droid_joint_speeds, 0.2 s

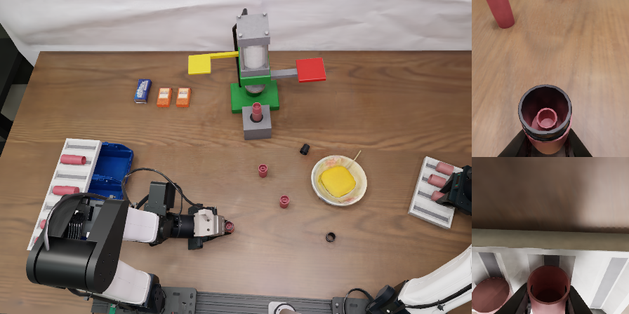R joints -41 115 72 -53 -16 70, 279 -431 29, 12 28 -95, -92 38 0, 25. L joints -5 94 14 9 56 74, 181 98 19, 12 -84 -53, -99 -10 -7, 23. Camera -6 -4 856, 41 10 -90, 6 -100 -8

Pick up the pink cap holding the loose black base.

[0.01, -0.35, -0.11, -0.06, -0.15, -0.12, 0.80, -0.12, -0.48, -0.03, 0.29, -0.02, -0.18, 0.83]
